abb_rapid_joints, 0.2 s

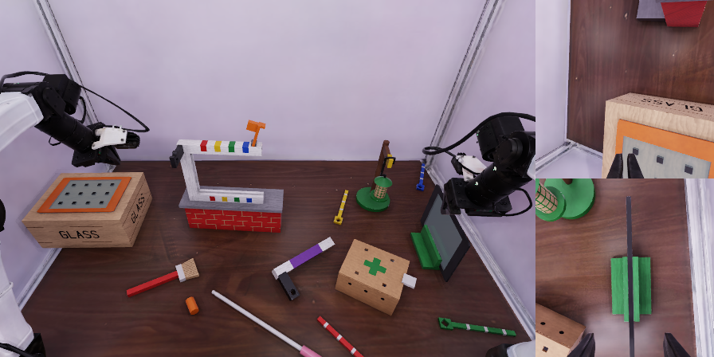R joints -5 82 71 -56 -1 -1, 325 -426 172, 39 -2 -92, -7 -100 0, 53. L joints 4 112 111 -65 18 88, 461 383 211, 41 -27 -87, -91 -10 -40, 6. Camera -158 -20 663, 77 2 -64, 2 -100 -1
T_ROB_R: MoveAbsJ [-4.6,81.6,70.6,-56.5,-0.8,-1.1], vmax, fine, tool0;
T_ROB_R: g_MoveTo 53.3;
T_ROB_L: MoveAbsJ [3.9,111.7,110.5,-64.8,17.5,88.2], vmax, fine, tool0;
T_ROB_L: g_MoveTo 5.7;

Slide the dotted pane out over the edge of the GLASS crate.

T_ROB_R: MoveAbsJ [-4.8,82.1,72.3,-56.4,-0.9,-1.2], vmax, fine, tool0;
T_ROB_R: g_MoveTo 54.4;
T_ROB_L: MoveAbsJ [5.2,116.9,115.3,-68.0,11.0,88.7], vmax, fine, tool0;
T_ROB_L: g_MoveTo 0.0;
